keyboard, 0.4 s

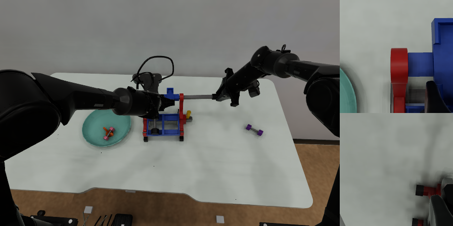R 188 516 447, -38 91 19, 2 21 -98, 20. L -58 512 415, -2 75 66, 100 0 2, 27. Camera 658, 0 82 58, 100 0 0

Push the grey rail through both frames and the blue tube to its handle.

R> a10 f1 x20 L> a1 f2 x27
